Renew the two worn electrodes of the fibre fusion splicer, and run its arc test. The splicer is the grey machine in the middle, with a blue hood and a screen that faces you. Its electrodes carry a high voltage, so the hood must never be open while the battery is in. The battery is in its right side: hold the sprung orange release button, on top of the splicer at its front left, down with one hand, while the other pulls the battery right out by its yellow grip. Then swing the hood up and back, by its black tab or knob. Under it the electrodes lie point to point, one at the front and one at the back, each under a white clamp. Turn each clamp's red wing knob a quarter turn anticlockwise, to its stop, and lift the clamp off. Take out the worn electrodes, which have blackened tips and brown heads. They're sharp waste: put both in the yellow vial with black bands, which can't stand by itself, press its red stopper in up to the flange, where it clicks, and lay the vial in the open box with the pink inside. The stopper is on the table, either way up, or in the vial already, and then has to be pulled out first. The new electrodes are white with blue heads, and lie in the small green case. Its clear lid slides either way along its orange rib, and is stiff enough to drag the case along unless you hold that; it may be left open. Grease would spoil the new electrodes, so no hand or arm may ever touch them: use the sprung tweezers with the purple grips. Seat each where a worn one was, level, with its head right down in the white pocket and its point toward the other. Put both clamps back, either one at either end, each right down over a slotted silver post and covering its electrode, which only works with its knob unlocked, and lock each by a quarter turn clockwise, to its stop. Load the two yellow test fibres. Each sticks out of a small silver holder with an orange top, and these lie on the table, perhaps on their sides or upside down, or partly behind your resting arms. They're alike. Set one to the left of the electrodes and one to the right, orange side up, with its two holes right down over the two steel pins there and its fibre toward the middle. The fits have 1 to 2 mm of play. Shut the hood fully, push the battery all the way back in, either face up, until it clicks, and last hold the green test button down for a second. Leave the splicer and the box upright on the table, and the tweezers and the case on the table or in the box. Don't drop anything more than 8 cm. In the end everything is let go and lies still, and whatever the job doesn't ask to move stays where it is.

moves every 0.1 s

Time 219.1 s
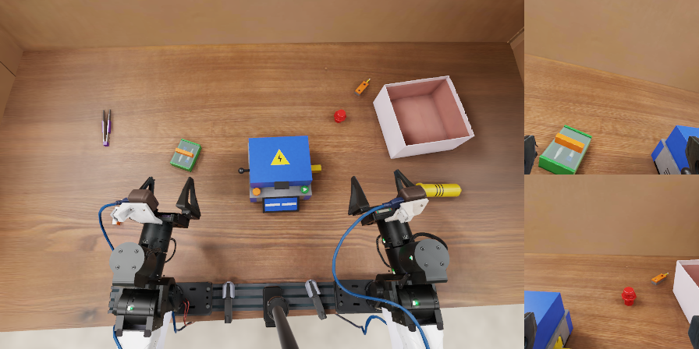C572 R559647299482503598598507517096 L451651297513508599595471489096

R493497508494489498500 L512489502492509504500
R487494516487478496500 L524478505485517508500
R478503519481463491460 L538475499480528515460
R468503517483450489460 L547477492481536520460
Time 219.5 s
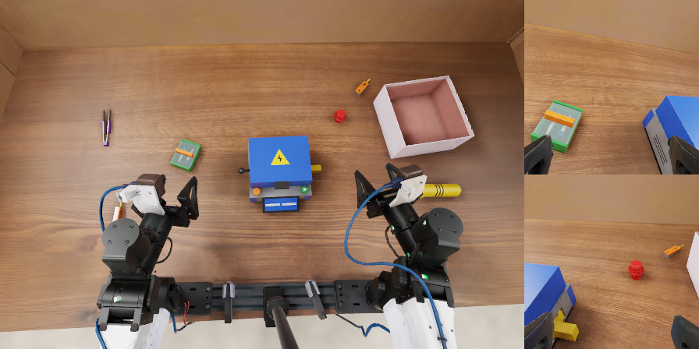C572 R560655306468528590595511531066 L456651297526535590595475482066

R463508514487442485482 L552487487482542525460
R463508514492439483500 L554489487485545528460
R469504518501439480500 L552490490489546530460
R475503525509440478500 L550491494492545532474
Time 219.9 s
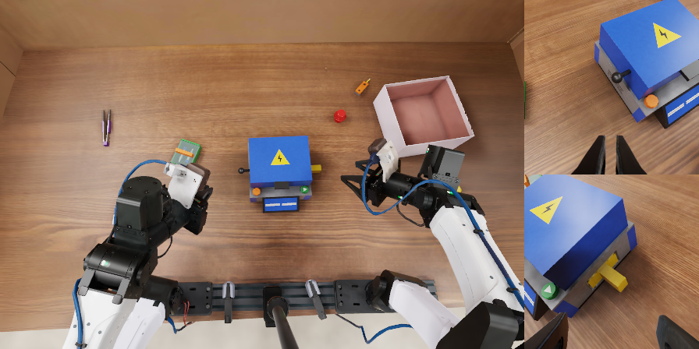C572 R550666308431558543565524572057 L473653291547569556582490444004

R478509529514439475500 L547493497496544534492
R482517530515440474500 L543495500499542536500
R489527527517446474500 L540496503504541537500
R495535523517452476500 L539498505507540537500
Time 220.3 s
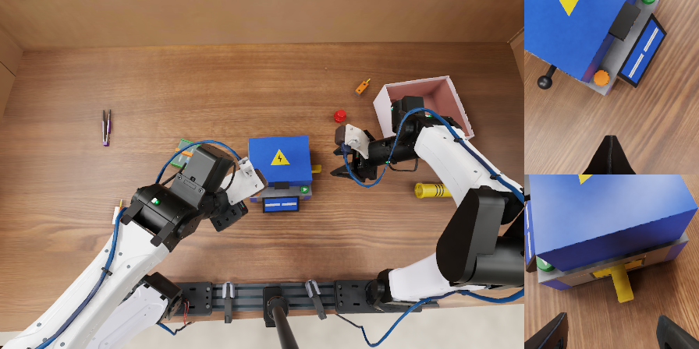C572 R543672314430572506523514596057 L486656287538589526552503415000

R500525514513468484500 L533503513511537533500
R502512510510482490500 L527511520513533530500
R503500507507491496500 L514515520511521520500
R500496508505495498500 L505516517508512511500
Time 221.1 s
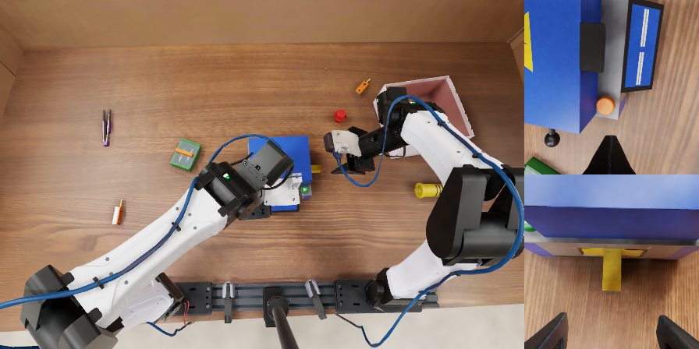C572 R544678317441581497496501600057 L497662292515596524509523403000

R498500501 L500502502
L500502502
L500502501
hold
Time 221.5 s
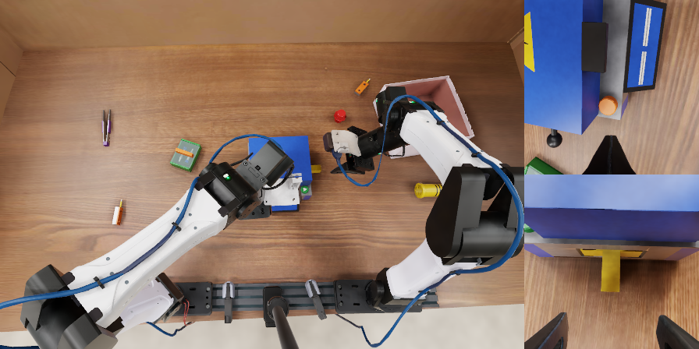C572 R544678317441581496495501600057 L497662293515596525509524403000

hold
hold
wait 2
R489515494498501500500 L500517503
R478531488497501500500 L499534507
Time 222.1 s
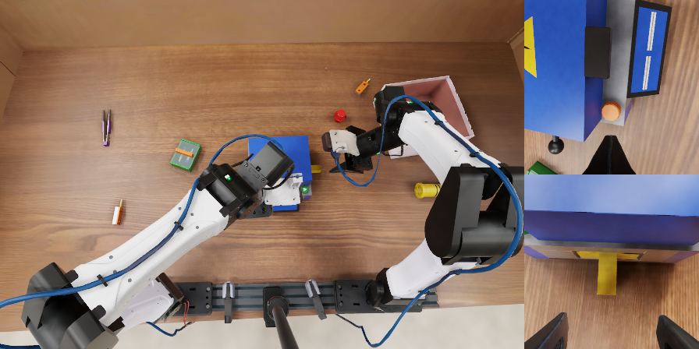C572 R541680318442581498494499600057 L498665294516595527509526404000

R477537484494502500500 L496538507499501501500
R483534481491503500500 L494531506499502501500
R491523488494504500500 L495517509
R494517491495504500500 L496511509
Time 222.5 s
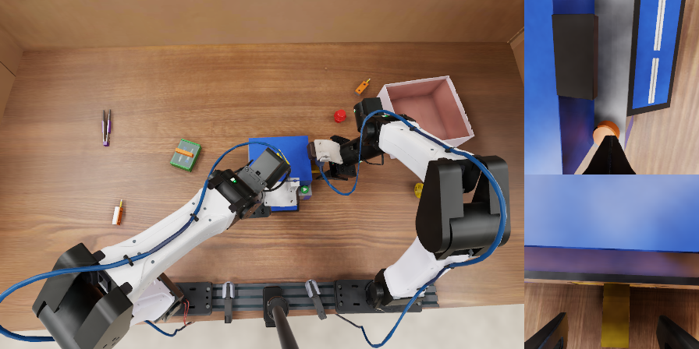C572 R535688316442581496494501600057 L497675296515595527506527404000

R495511495497503501500 L497506506
R496507500499503501500 L497503503
R498505499 L497500502
R499504496 L498500502
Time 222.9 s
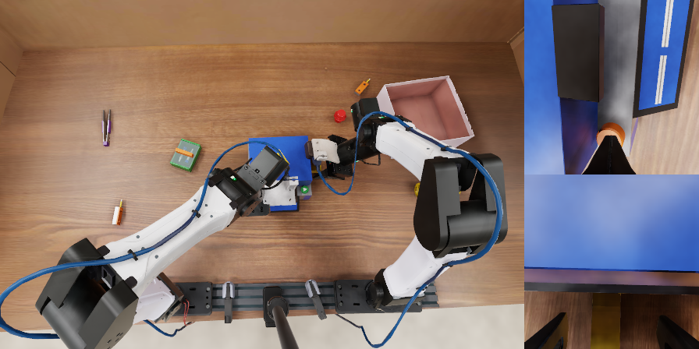C572 R534689317441581497496500600057 L496676297515595527506527404000

R500504495
R500504495
R500504495
R500504495
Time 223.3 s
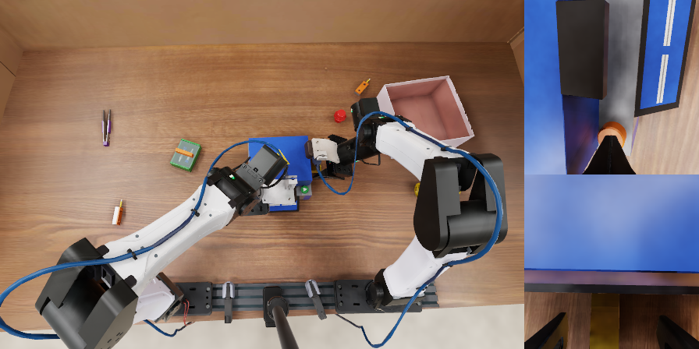C572 R534690317441581497497501600057 L496677297515595527506526404000

R500504494
R500503495
R500502497
hold
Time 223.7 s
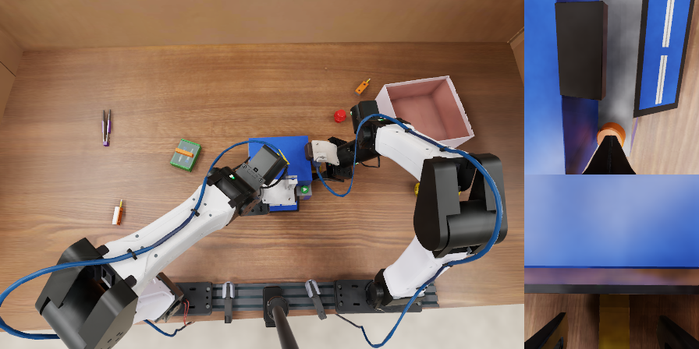C572 R534691316441581497497502600057 L496677297516595527506526404000

hold
hold
L500506500
L500513501
L498516499
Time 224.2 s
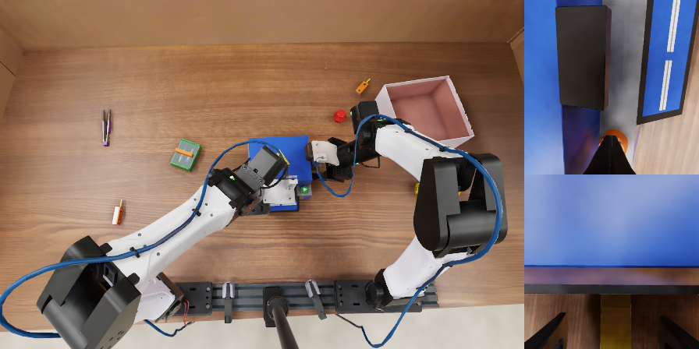C572 R534691316441581497497502600057 L497678298517595528507527404000

L497515498
L498510498
L498509498
L497509497
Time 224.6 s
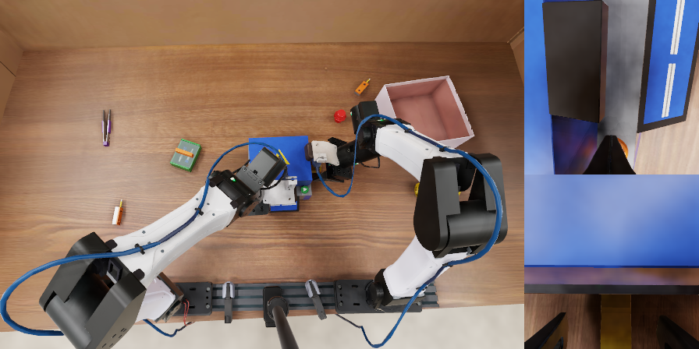C572 R534691316441581497497502600057 L497680298518594528507528404000

L497509496
L496509496497500502500
L496509496497500502500
L496509496497500502500
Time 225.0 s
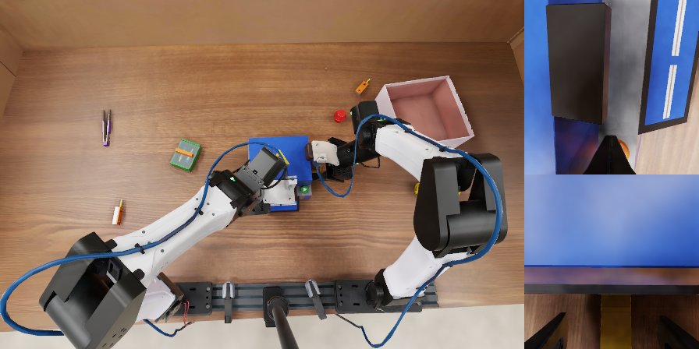C572 R534691316441581497497502600057 L497680298518594528507528404000

L496509495498500503500
L496509495498500503500
L496509496498500503500
R500499500500500500460 L496509496498500503500
R500499500500500500460 L496509496498500503500
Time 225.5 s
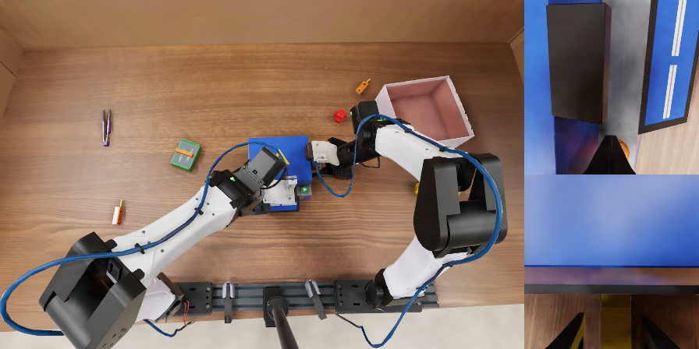C572 R534691316441581497497502600026 L497680298518594528507528404000

R500499500500500500473 L496509496498500503500
R500499500500500500490 L496509496498500503500
R500499500500500500491 L496509496498500503500
R500499500500500500491 L496509496498500503500
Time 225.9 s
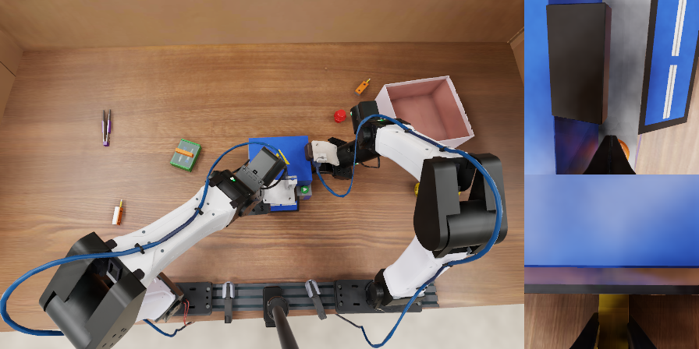C572 R534691316441581497497502600016 L497680298518594528507528404000

R500499500500500500491 L496509495498500503500
R507500503 L496509496498500503500
R515500506500502500490 L496509496498500503500
R520500507 L496509496498500503500
R524500506 L496509496498500503500
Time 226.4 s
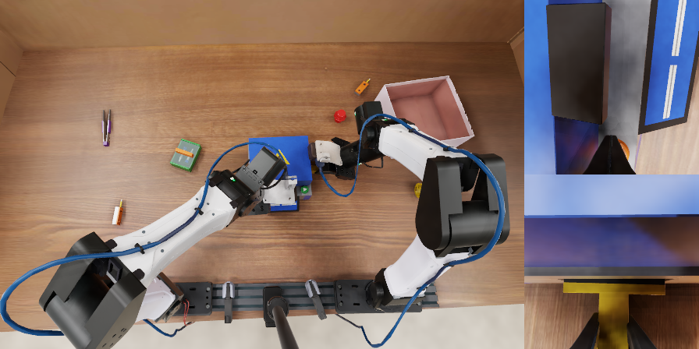C572 R537691316441580497499503600016 L497680298518594528507528404000

R530500507 L496509496498500503500
R535500507 L496509496498500503500
R538500508 L496509496498500503500
R539500508503498500490 L496509496498500503500
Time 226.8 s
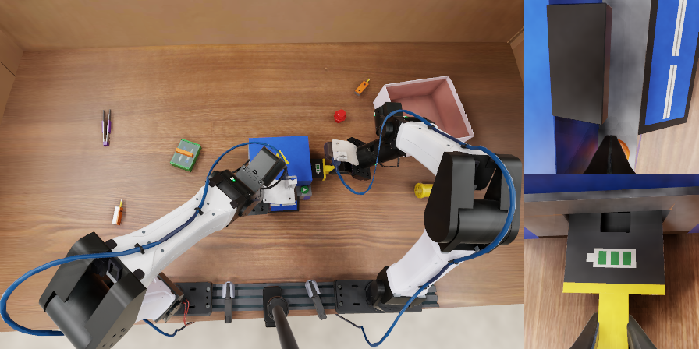C572 R547691315440580496501505600016 L497680298518594528507528404000

R535500509504497500490 L496502493498500503500
R532500509504497500490 L496495491498500503500
R522507504503497500490 L497484487498500502500
R514514499501498500490 L498473485
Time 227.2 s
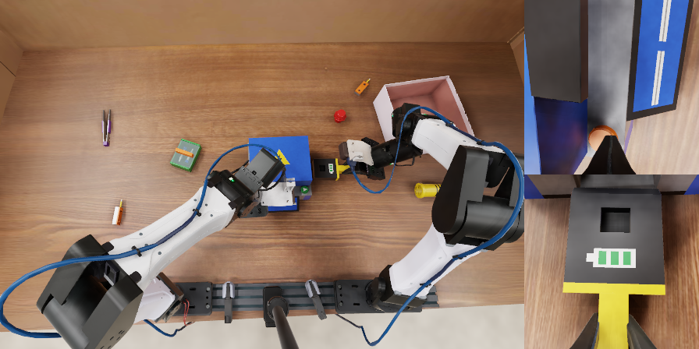C572 R555691315440580496499504600016 L495680295514596524506524403000

R505514502501497499490 L503461490
R499512506502497499490 L510451497504499497500
R499508506502497499490 L518450505504483491500
R501505504 L523455508503466487500
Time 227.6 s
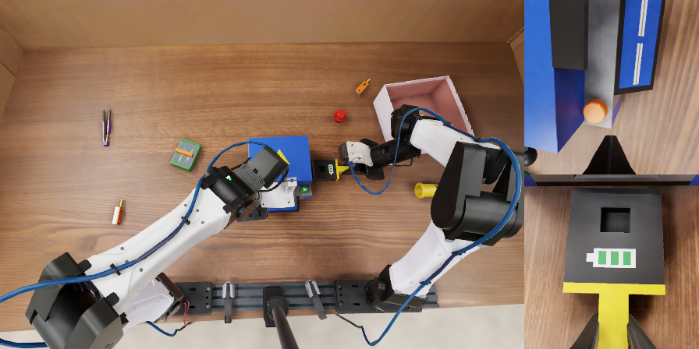C572 R555693316440580496498503600016 L496670293514596523513521403000

R501504503 L525466507502451483500
R502504504 L524475505501443481500
R502504504 L522481505503438480500
R502504504 L523482507505435479500
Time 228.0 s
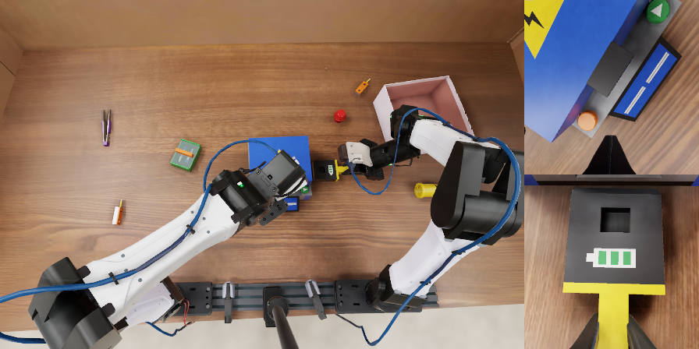C572 R555694316440580496497503600016 L503665291516594530561515422000

R502503504 L524482510509433480540
R502503503 L523482511512432480540
R502503502 L518491513515436482540
R502503501 L512500513517440484521
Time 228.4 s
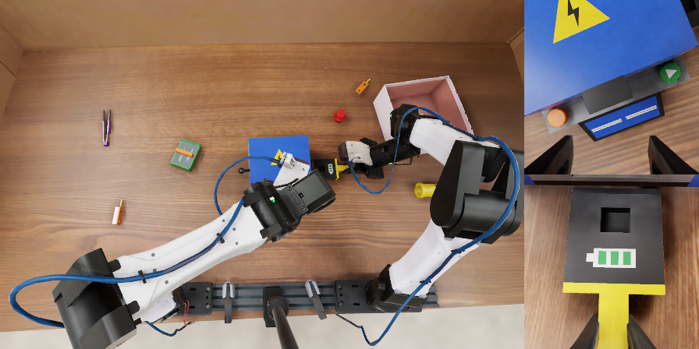C572 R555694317440580496497502600016 L510666291506590543596507472053

R502503500 L506499512514457488511
R502503500 L505491511512473491500
R502503500 L504484510510485493500
R502503500 L506484508508492496500
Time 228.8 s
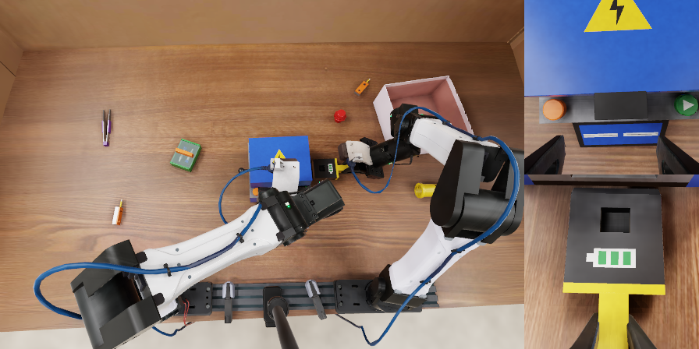C572 R555694317440580497497502600016 L510669292498587549600503500059

R502503499 L507485506507496497500
R502503499 L507486505507498498500
R502503499 L504490504505499499500
R502503499 L502493503503499500500
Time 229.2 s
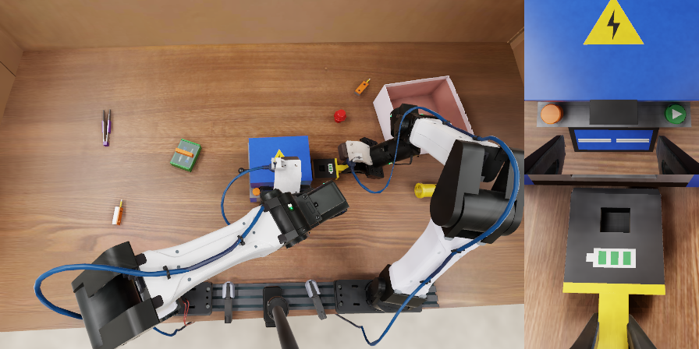C572 R555694317440580497496502600016 L511666293498585553600501503059

R502503499 L502495502
R502503499 L501498500
R502503499 L499501499
R502503499 L499502498
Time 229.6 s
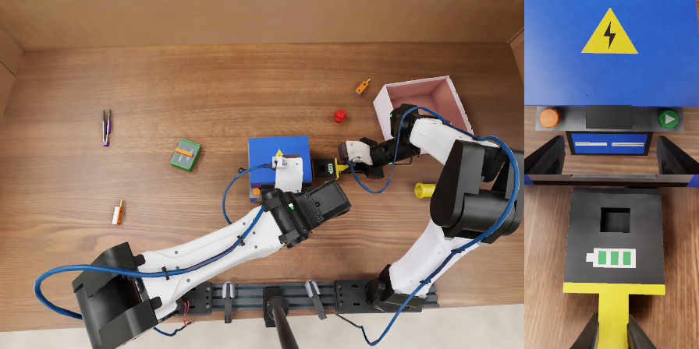C572 R555694317440580497496502600016 L512664294498584555600500504059

R502503499 L499502499
R502503499 L499502499
R502503499
R502503499
R502503499499500499540 L499511503
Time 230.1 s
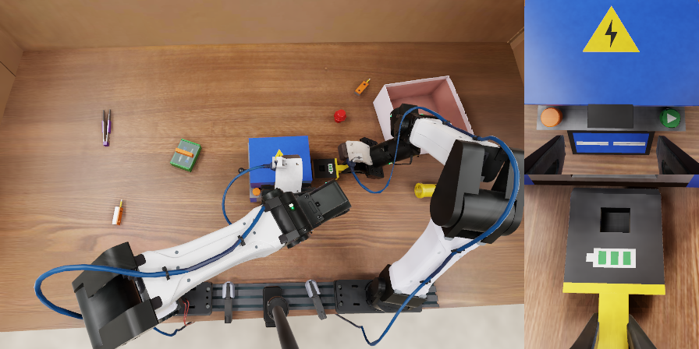C572 R555694317440580496496502600024 L512665294498584555600500503059

R502503499499500499540 L499520507
R504498501501501499525 L498523508
R507495502502502498500 L492526505498501503500
R510492502502503498500 L490521505497501503500
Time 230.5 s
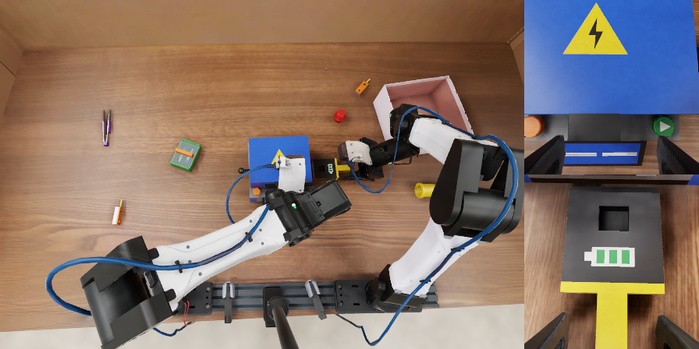C572 R555694317440580496496502600055 L514669296500583556600498503059

R511489503503503498500 L490517504497500503500
R512486503503503498500 L491514502497500502500
R513483504503503498500 L492512500
R514474503503502498500 L492511500
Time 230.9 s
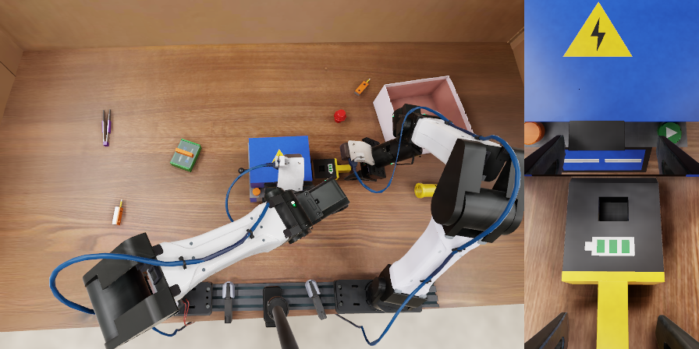C572 R557694317440580496497503600056 L514670297499583556600499503059

R515465504504502499500 L492510499
R522455505505516496500 L492510499
R529448504506530492500 L492510499
R535456497502546490500 L494507500
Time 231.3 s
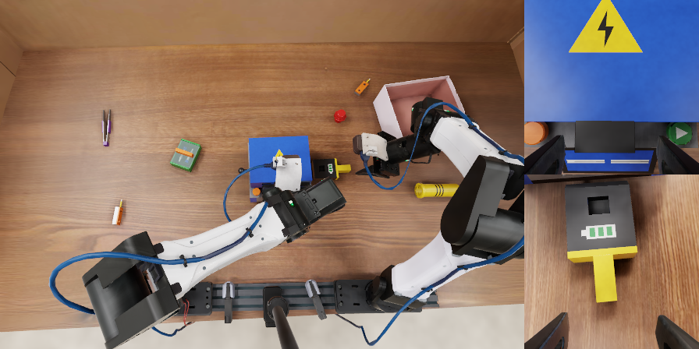C572 R564683319445583510513497599056 L512672297498584554600500503059

R537472489496556490500 L497504500
R539489484489563493500
R541496482486566494500
R543496483485568495514
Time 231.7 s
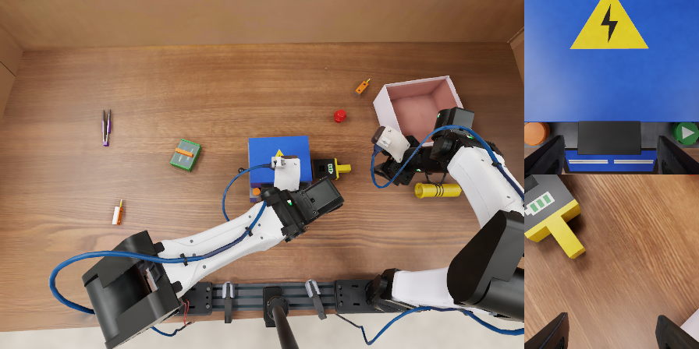C572 R576678317467589531564497577059 L512673296498585553600501502059

R545496484485569496514
R546496484486570497506
R547496482487571497500
R546495480487571498500
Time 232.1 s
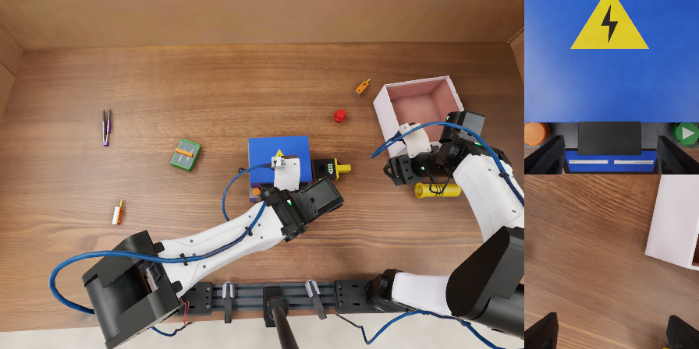C572 R588679313492596528597502523069 L511673296498585553600501502059

R546492479488571499500
R548488484490570500500
R549489488491570501500
R547492488491570503500
